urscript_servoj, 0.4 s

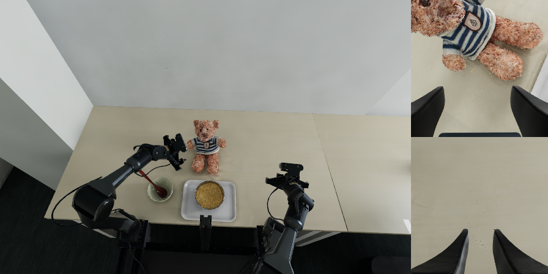R joints -26 40 -27 28 44 -39, 209 -335 194, 69 -4 -72, -7 -100 -1, 25. L joints -25 80 -51 -18 31 56, 309 114 178, 46 -38 -80, -86 -43 -28, 71. Camera -179 -21 1050, 56 2 -83, 5 -100 1
servoj([-0.4607, 0.6995, -0.4774, 0.4893, 0.7688, -0.6788]) # right
rq_move(190) # right
servoj([-0.4391, 1.3931, -0.8893, -0.3058, 0.5336, 0.9706]) # left
rq_move(74) # left

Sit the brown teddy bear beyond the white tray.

servoj([-0.4667, 0.7047, -0.4888, 0.4855, 0.7549, -0.6791]) # right
rq_move(188) # right
servoj([0.0025, 0.9577, -0.5838, -0.4303, 0.6044, 0.7931]) # left
rq_move(72) # left
